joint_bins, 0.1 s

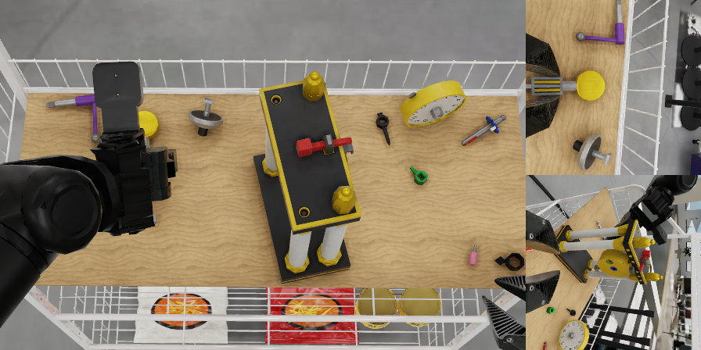R joints -16 -89 59 -118 -61 -17 10, 425 -210 186, 61 72 -35, 77 -64 1, 20. L joints -57 27 -67 -61 102 39 48, 637 185 27, 48 5 -87, 10 -100 -1, 21. Camera 238 30 1025, 35 0 -94, 1 -100 0

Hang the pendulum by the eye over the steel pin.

128 128 128 128 128 128 128 54 128 130 129 124 130 129 131 0
